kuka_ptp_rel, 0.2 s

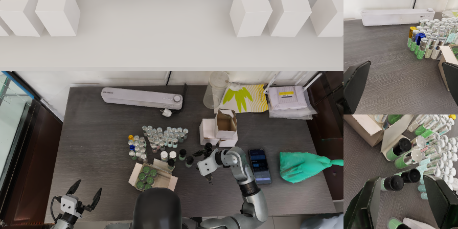R joints -36 -60 4 -12 14 -4 87, 250 -119 167, 6 70 -71, 85 34 40, 45. L joints 11 18 78 -42 -23 51 -83, 156 280 174, 90 -35 -25, -36 -93 4, 82. Camera 53 -16 1038, 42 -1 -91, 0 -100 1

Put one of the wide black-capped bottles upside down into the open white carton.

R: PTP_REL {A1 -9.23, A2 -1.11, A3 10.20, A4 2.61, A5 -0.26, A6 -3.27, A7 0.19}
R: GRIP(43.7)
